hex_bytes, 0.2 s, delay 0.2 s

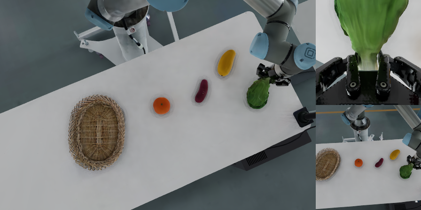R 456 1022 260, 0 100 0, -86 0 52, 40. Camera 1073, 0 99 15, 100 0 0

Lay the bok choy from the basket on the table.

7FF805835800800800FDE
